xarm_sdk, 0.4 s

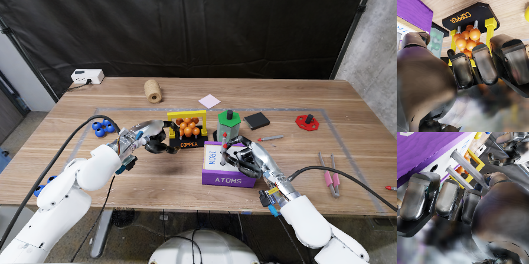R 414 -48 141, 32 93 -18, -94 33 2, 8, tips -17 -151 236, -17 -170 237, -3 -138 146, 20 -138 142, 36 -148 131. L 468 102 115, 16 -64 -75, 99 9 14, 38, tips -32 143 230, -32 189 231, -6 148 137, 11 154 131, 27 162 117. Camera 30 23 631, 68 1 -73, 1 -100 -1
right.set_servo_cartesian([413.8, -47.5, 140.6, 172.2, 79.6, -117.1])
right.set_gripper_position(75)
right.move_thumb(-16.7, -151.1, 236.0)
right.move_index(-17.4, -170.0, 237.2)
right.move_middle(-3.1, -138.5, 145.9)
right.move_ring(20.1, -137.6, 141.8)
right.move_little(36.1, -147.8, 130.5)
left.set_servo_cartesian([467.9, 101.8, 115.4, 169.5, 40.1, 88.3])
left.set_gripper_position(337)
left.move_thumb(-31.7, 143.1, 230.3)
left.move_index(-31.7, 189.3, 230.5)
left.move_middle(-6.1, 148.2, 136.8)
left.move_ring(10.7, 154.3, 130.6)
left.move_little(27.2, 162.1, 117.4)

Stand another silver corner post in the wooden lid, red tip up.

right.set_servo_cartesian([413.9, -46.8, 139.4, 170.3, 79.4, -119.4])
right.set_gripper_position(247)
right.move_thumb(-20.7, -143.6, 239.5)
right.move_index(-19.4, -177.1, 240.0)
right.move_middle(-3.0, -138.4, 145.9)
left.set_gripper_position(359)
left.move_thumb(-31.6, 143.4, 230.3)
left.move_middle(-6.0, 148.2, 136.8)
left.move_ring(10.7, 154.4, 130.5)
